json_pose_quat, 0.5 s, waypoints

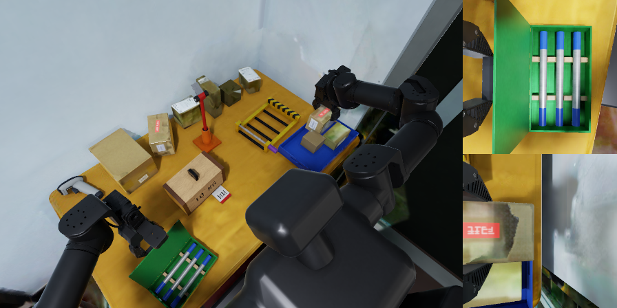R 331 -705 112, 0 -34 -94, -100 0 0, 76. L 371 223 132, -7 -2 -100, -19 98 -1, 56. Camera 21 188 1002, 41 -38 -83, -68 -73 0
{"right": {"position": [0.331, -0.705, 0.112], "rotation": [0.121, 0.697, -0.696, 0.122], "gripper": 0.076}, "left": {"position": [0.371, 0.223, 0.132], "rotation": [0.035, 0.095, -0.995, 0.006], "gripper": 0.056}}

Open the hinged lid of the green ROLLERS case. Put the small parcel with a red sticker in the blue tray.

{"right": {"position": [0.331, -0.706, 0.089], "rotation": [0.122, 0.696, -0.697, 0.122], "gripper": 0.038}, "left": {"gripper": 0.049}}
